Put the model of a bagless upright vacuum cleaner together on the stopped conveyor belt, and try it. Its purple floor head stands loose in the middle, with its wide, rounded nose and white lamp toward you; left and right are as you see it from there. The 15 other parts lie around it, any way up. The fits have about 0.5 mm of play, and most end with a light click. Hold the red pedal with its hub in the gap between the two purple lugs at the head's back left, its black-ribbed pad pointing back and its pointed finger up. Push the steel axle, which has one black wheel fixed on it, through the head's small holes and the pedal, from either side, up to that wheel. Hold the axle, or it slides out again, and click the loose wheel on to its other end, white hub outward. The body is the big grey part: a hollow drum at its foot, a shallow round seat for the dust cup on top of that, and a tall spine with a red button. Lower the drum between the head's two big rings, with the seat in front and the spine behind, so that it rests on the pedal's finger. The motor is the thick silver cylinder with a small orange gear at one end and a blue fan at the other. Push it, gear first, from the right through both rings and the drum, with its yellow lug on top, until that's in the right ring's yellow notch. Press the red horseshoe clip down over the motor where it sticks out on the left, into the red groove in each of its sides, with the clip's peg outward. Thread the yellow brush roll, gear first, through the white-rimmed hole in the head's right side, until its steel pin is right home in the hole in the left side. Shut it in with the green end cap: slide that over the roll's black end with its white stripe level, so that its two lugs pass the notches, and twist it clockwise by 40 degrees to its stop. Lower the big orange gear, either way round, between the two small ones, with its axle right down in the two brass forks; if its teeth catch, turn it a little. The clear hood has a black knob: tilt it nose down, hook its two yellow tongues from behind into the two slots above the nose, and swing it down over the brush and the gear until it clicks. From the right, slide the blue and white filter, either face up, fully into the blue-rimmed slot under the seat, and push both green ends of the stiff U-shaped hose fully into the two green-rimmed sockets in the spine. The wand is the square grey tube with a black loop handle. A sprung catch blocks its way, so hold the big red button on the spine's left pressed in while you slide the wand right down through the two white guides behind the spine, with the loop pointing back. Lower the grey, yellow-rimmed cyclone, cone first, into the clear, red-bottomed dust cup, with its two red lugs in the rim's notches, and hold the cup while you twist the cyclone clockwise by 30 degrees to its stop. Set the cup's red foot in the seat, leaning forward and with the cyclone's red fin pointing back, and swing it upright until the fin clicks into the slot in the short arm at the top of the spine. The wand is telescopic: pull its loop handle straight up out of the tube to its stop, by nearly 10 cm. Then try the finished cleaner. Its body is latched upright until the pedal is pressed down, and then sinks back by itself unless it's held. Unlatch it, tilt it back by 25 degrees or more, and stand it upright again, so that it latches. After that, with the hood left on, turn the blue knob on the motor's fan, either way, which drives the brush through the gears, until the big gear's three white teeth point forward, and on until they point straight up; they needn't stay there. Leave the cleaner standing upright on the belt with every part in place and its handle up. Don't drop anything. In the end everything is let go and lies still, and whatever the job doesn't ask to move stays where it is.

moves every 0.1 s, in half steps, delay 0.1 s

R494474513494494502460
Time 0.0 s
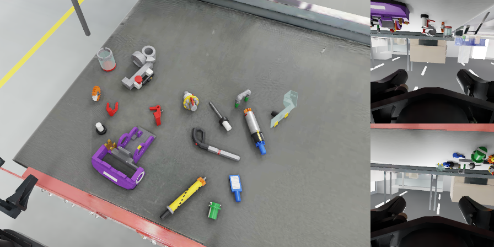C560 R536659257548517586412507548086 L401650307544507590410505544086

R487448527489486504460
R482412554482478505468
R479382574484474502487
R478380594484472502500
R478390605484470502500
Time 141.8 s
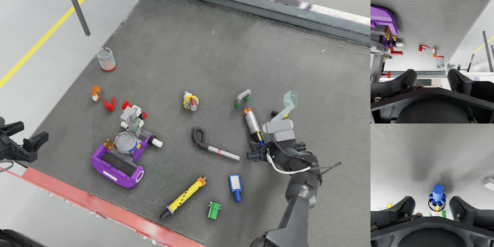C560 R562681340488574567402501482055 L406646331531558576407500538053

R494492500
hold
hold
hold
hold
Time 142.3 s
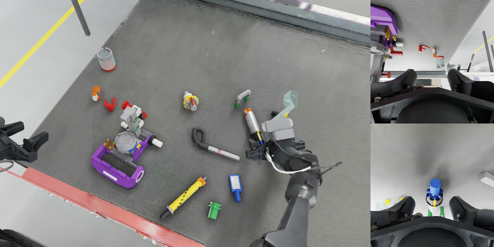C560 R561679341487573567402501481055 L406646331531558576407500538053

R496512506
R491520510498500501500
R492524512
R497528514
R501528515
R504524516
R505520518
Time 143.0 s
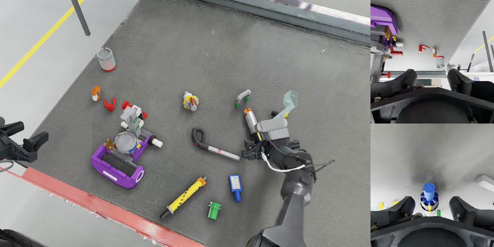C560 R558683342486573566402500480055 L406646331531558576407500538053

R507516519
R507514519
R508510516
R509504514
R511502511
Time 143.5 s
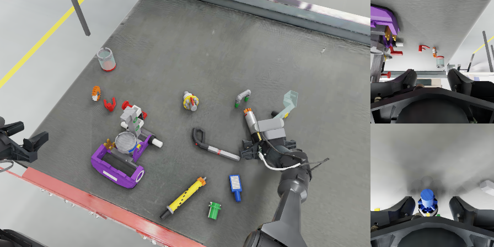C560 R557686344486574566402499480055 L406646331531558576407500538053

R510500509
R510500509
R510500509
R509500507
R506500504
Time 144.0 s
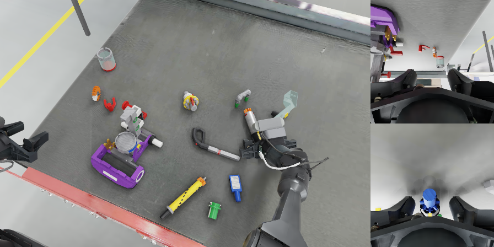C560 R558686345487573567402500480055 L406646331531558576407500538053

hold
hold
hold
R500500500498500501460
R500500500498500501460
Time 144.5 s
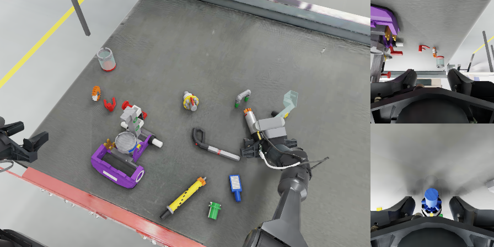C560 R559686345487573567402500481048 L406646331531558576407500538053

R499500498498500501460
R499502496498500501471
R499502496498498501471
R499502496498498501471
hold
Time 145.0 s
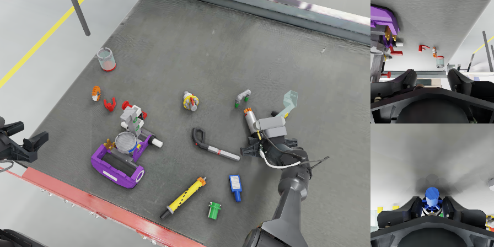C560 R559686345487573567402500481030 L406646331531558576407500538053

hold
hold
hold
R498478501502500499490 L507498508493496492482
R499458503 L514498514486492486482
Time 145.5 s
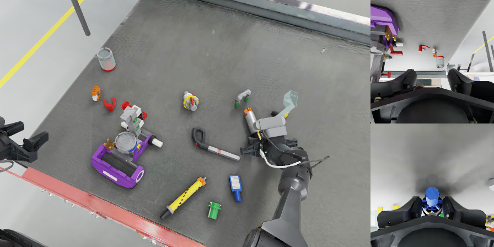C560 R559686345487573567402500481030 L406646331531558576407501538049

R486438492504496499490 L522500524474486478490
R475422484504494499490 L530504527466482472500
R456424474505488496490 L531506527466480472500
R439440463503484497490 L529508521469482475500
R431460458501482497490 L526508518473484478500
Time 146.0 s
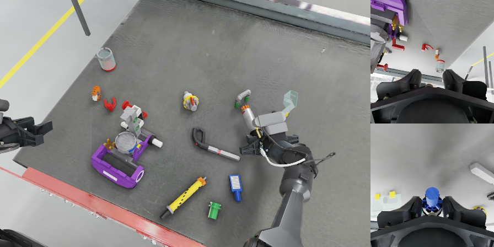C560 R553675341483574565403500475030 L411645337533565569405521525036

R427470455501478497490 L523508517473484480500
R427472455501476497490 L525508514473484480500
R425472454502476499490 L525508514473484480500
R446480471503484501490 L517506506480490486500
R443486473503482501490 L519506506480490486500
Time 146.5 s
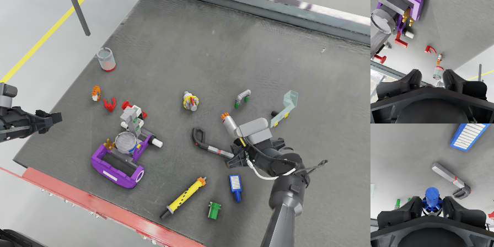C560 R539669331475575561409503459030 L415646341534571562407534511036

R435490469503480503490 L522508507477488485500
R420490460503474503490 L525508510475484484500
R412494459502470506490 L527510509472482483500
R410498459502468506490 L529512508470482483500
R416502464500470506490 L526512507470482483500
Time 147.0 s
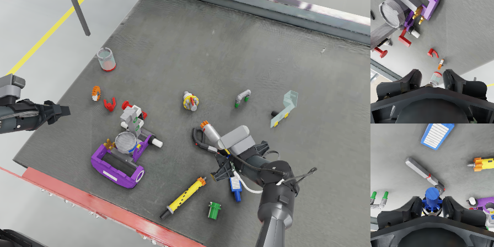C560 R526667324465575557417504444030 L420647345534576555410544496036

R414508466500468506490 L529514508468480482500
R413512467501464508490 L534514511465478481500
R433512476499474509490 L527512503473484485500
R435516480500474511490 L528512500471482485500
R431518481498472511490 L532514501466478485500
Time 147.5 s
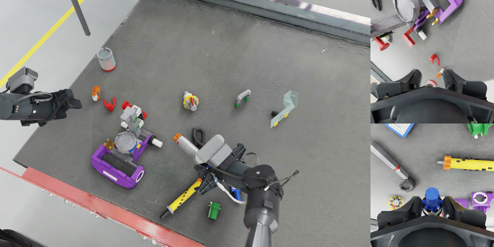C560 R514668318455574549430505429030 L425649349535581547416549478036

R423524482498468511490 L540518504459474483500
R419530484497466514490 L541522501457472482500
R427542489495470515490 L540522498458472484500
R436552494492476514490 L541520495458472484500
R447558501492486514490 L540520491458472486500
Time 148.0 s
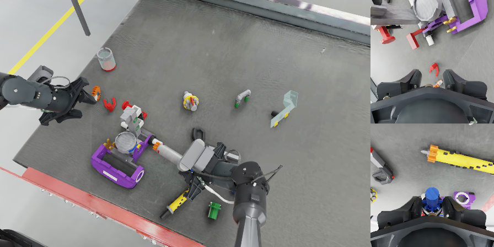C560 R502671317445573540446506416030 L433655354536587534427549452036

R456560504494492513490 L536518488459472488500
R466556506493498511490 L533516485460474490500
R472552504495500510490 L530514482462476491500
R477538500493502509490 L528512479465478492500
R481526494493500509490 L527510475466480494500
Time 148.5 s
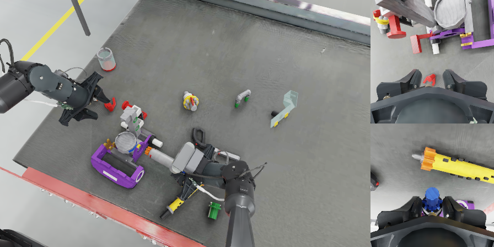C560 R497680319442572537450505413030 L441662358536591521443539427036

R482516492493500509490 L526510473470484494500
R484512491493500511490 L524512474473486495500
R484514491493500511490 L520512473480492497500
R484514491493500511490 L515510471486496497500
R486510492495500508490 L510504470490500497500
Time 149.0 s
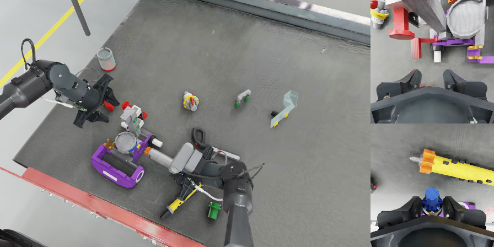C560 R496681319441572537449503414030 L446669359535593513451530418036

R491506493496498506490 L509498473492500497500
R493502494 L505492473490500497500
R494500496 L502494471490500497500
R497498497 L502494471490500497500
L505494473492500497500
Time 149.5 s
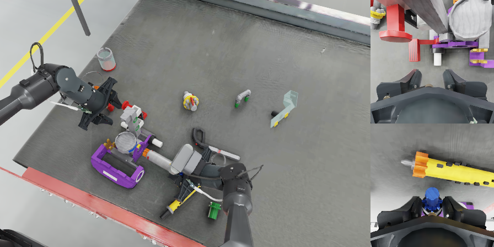C560 R495682318439571536450500414030 L448672359535593513451531418036

L506496470492502497500
L504492471492502497500
L499486470492502497500
L498482471493502498500
L497480469493502498500
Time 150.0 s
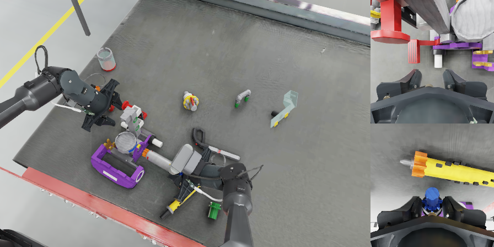C560 R495682318439571535450500413030 L449674359536592514452531418036

L497480469493502498500
L497480469493502498500
L496478474493502498500
L499480481
L499488487
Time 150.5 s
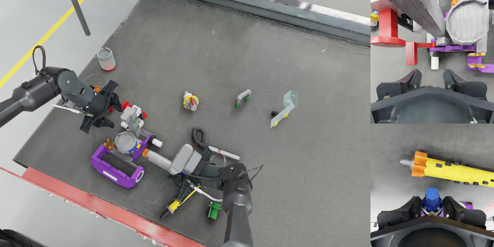C560 R495682318439571535450500413030 L449673356536592511452529417036

L500496494
hold
hold
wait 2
L501514502
L502526506497498503500
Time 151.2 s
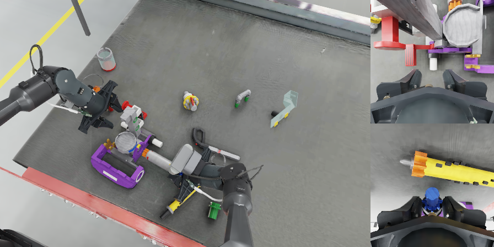C560 R495682318439571535450500413030 L449672356537592510451528417036

L504534509
L505542513497498503500
L508542514
L509538514
L509530512
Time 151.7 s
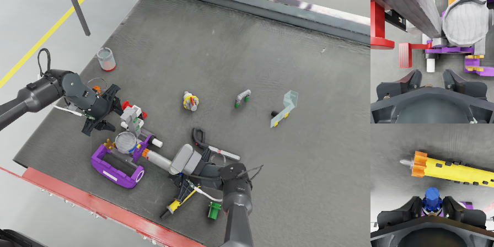C560 R495682318439571535450500413030 L449678356535593508452526416036

L507526508
L507526508
L507522506
L507522506
L505524507
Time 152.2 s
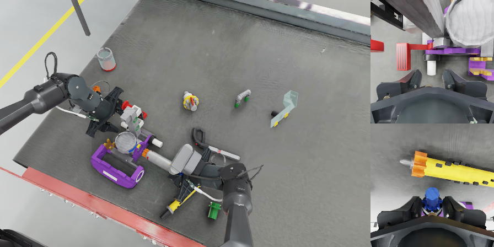C560 R495682318439571535450500413030 L451681356535593508452526416036

L505524509
L505520507
L504514505
L502508506
L502508506
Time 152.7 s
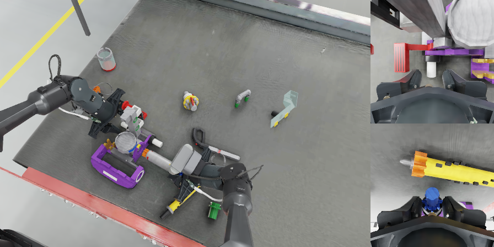C560 R495682318439571535450500413030 L451683357535593508452525416036

L500508506
L500506504
L501502504
hold
L500500500500500500464
L500500500500500500464
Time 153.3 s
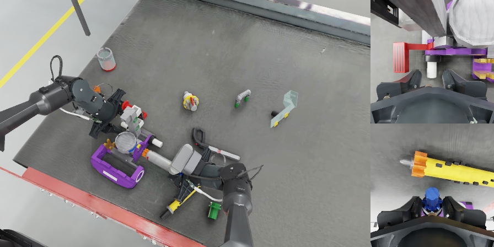C560 R495682318439571535450500413030 L451684357535593508452526416021

L500500500500500500479
L500500500500500500485
L500500500500500500485
L500500500500500500485
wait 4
R494500502
R489500506497500503490
R488500507
R492498507
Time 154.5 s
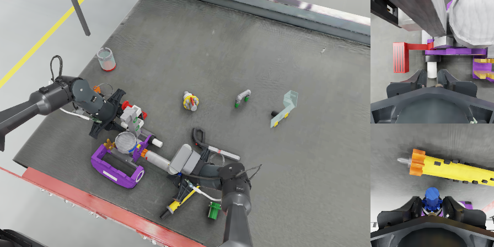C560 R493682318438571535450499413030 L451684357535593508452526416016

R498500507
R500502506
R502502506
R502502506
R501502504
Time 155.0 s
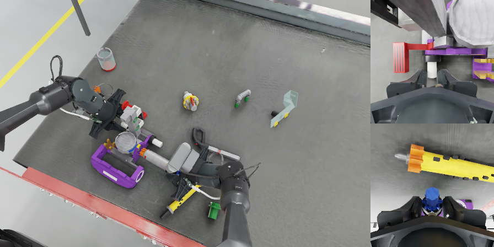C560 R493682318438570534450498413030 L451684357535593508452526416016

hold
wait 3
R495500504
R490500508499500503490
R492500507
R491500505
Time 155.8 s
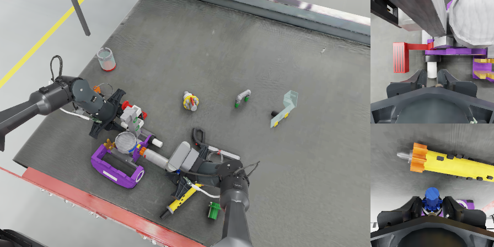C560 R492682319438570534450498413030 L451684357535593508452526416016

R491498505
R486498508
R484496508
R485496510
R487496511
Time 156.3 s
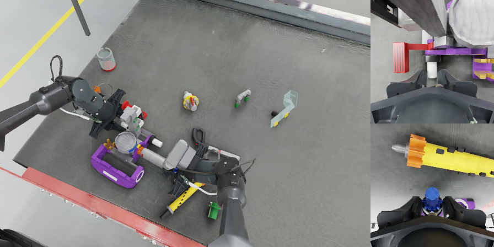C560 R490682320437570533451497413030 L451684357535593508452526416016

R486498514
R487498511
R486498514
R486498514
R485496512
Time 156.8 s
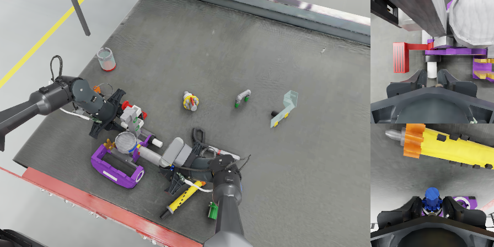C560 R488682322437570533451496413030 L451684357535593508452526416016

R485496512
R483496513
R485496512
R485496512
R483496513
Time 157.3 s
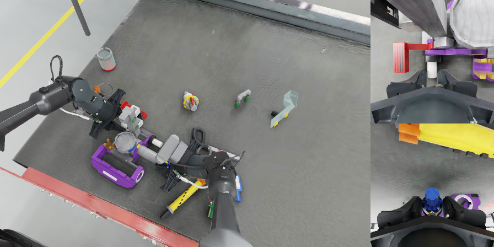C560 R485682323437570533450496413030 L451684357535593508452526416016

R485496512
R483496513
R484494515
R486494514
R486494514
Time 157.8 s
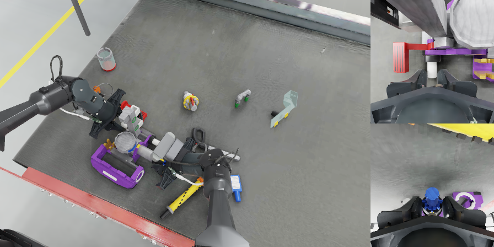C560 R482682325437570533450496413030 L451684357535593508452526416016

R486494514
R486494514506504498490
R486494514506504498490
R484494515
R486492514
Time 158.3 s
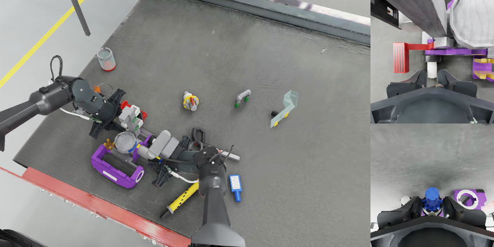C560 R479682327437570533450496413030 L451684357535593508452526416016

R485492516
R485492516
R487492516
R487492516
R487492516
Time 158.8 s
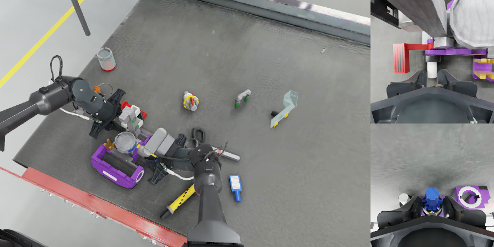C560 R476682328437570533450495414030 L451684357535593508452526416016

R487492516506502498490
R487490518506502498490
R486490518505502496490
R489490515505502496490
R490490514505502496490
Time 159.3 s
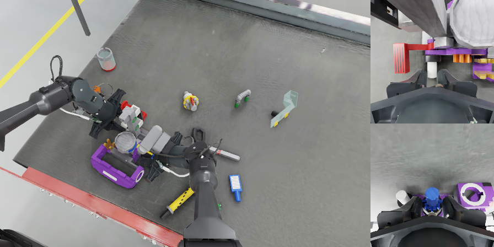C560 R474682330437570533450495414030 L451684357535593508452526416016

R492490514507502497490
R492490514507502497490
R490490514507502497490
R491488516507502497490
R490488514506502498490
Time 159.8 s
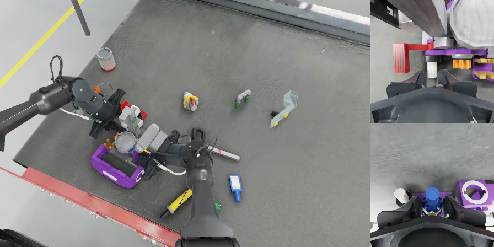C560 R472682331437570533450495414030 L451684357535593508452526416016

R490494512
R487498511503502497490
R500500500500500500490
hold
hold
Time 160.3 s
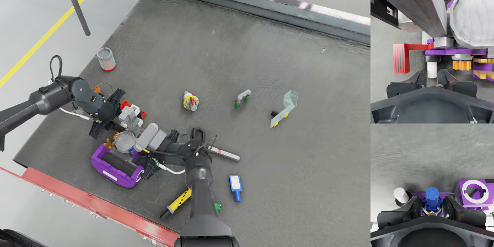C560 R472682331437570533450495413030 L451684357535593509452526416016

hold
R497498503498500501490
R495496504497500503490
R493494505495500504490
R492492507496500506490
R491492504503500501490
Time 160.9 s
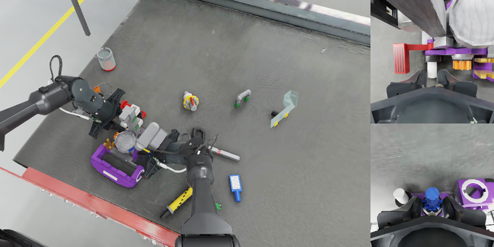C560 R472682331435570531451493413030 L451684358535593509452526416016

R490494502511500496490
R489494500518502491490
R489494498524502489490
R489494498518502491490
R489494498511500494490
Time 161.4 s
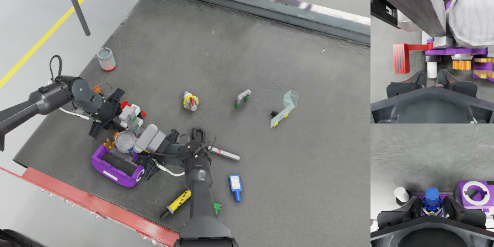C560 R472682332438570536451501413030 L451684358535593509452526416016

R489496498498500501490
R490496502489500506490
R493494503485500510490
R495492504481498512490
R496490500493500505490
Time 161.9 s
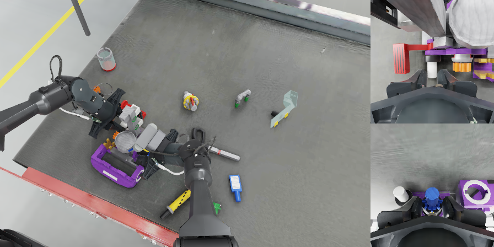C560 R471682332436570533451497413030 L451684358535593509452526416016

R493488498506502498490
R490492497509504496490
R490496495513504495490
R492494497507502497490
R494494500500500500490
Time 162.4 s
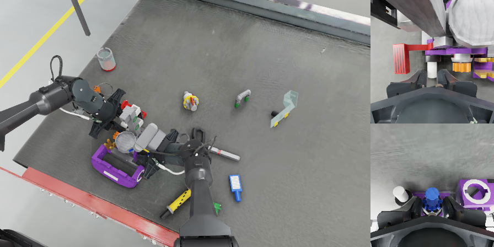C560 R471682332437570534451498413030 L451684357535593509452526416016

R494494500
R493492498
R493492498
R494492500
R494494500
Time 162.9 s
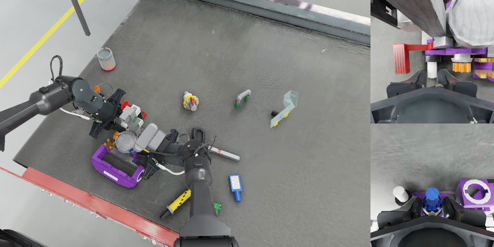C560 R471682332437570534450497413030 L451684357535593509452526416016

R494494500
R494494500
R494494500
R494494500
R496496501
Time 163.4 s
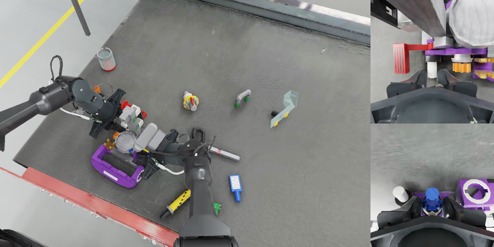C560 R471682332437570534450497413030 L451684357535593509452526416016

R498498505501500497490
R496500506
R494500507
R492500507
R491500510
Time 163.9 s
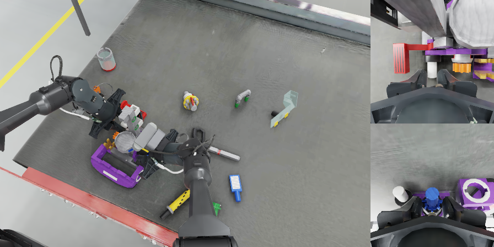C560 R471682332437571533450496414030 L451684358535593509452526416016

R493500509
R493500509
R495500508
R494500507
R495500508
R495500508
R495500508
R495500508
R505510502502498495514 L501496502502500499516
R515518499500498494507 L500492506504500499516
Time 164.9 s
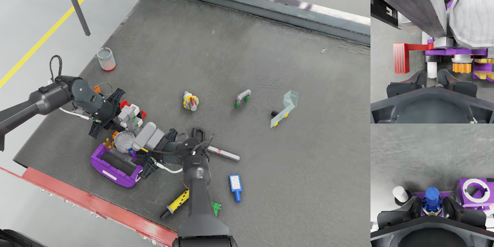C560 R471682332438571533450496413030 L451684358535593509452526416017

R513516499500498494500 L500492506502500499512
R520516501500500494500 L493494511
R528506496 L489484511
R538496492 L485474510
R544488487 L482466509
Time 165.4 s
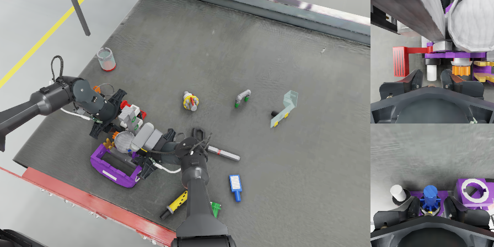C560 R470682331438571532452497412037 L452684357535593508450526417030

R549480483 L478458510504496499500
R546482485 L479462512504494499500
R538490488 L477470513504494499500
R533496492497506499500 L478476515503494501500
R531498492497506499500 L478480515503494501500
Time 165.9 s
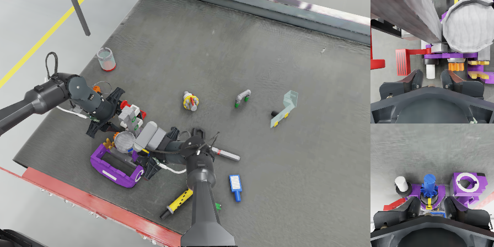C560 R473676329437571531453498412037 L451680355535593507450525417030

R535498495497508499500 L477482513503494501500
R533498496500508500500 L478482515503492501500
R532502499499506498500 L478482515503492501500
R530508499499506498500 L479486517503492501500
R529512502499506498500 L479488517504494500500
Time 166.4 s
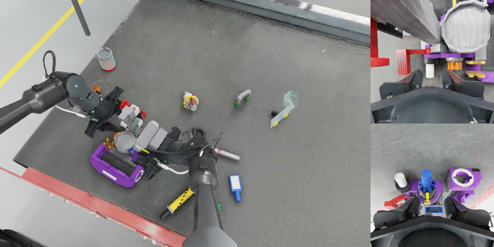C560 R473673327436570531453496412037 L451679355535593506450525417030

R529512504499506498500 L481488518504494500500
R529512504499506498500 L481488518504494500500
R529512504499506498500 L483492513
R522512502499506498500 L487496511
R513508501 L492498507
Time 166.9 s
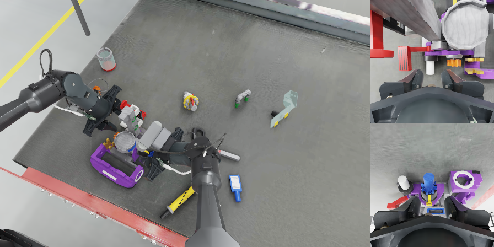C560 R476674328437571532452496413037 L449677356535593508451525417030

R507504502 L498500505
R504500505
R503498503
R501498502
hold
